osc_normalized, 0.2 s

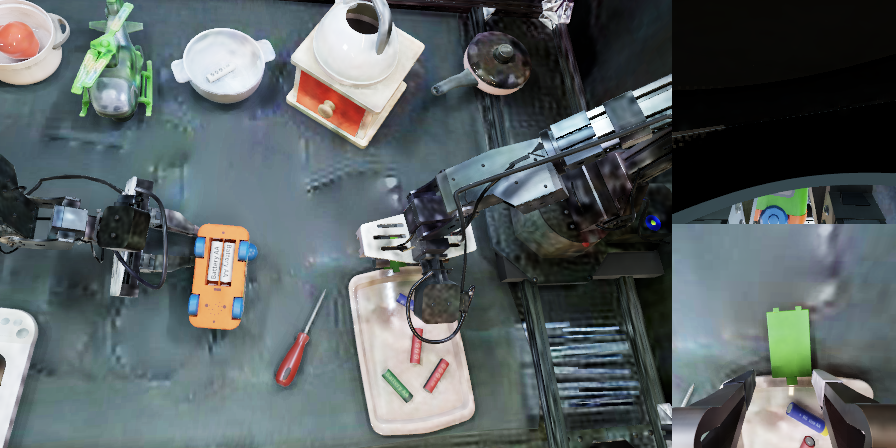R -61 -212 34, -7 6 -100, 4 -100 -6, 45. L -35 58 14, -4 -91 -41, 98 -11 16, 22. Camera -253 3 713, 33 -18 -92, -7 -98 17

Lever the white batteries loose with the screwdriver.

[-0.100, 0.106, 0.027, -0.044, -0.010, -0.196, -0.52, 0.000, 0.000, 0.000, 0.000, 0.000, 0.000, 1.00]
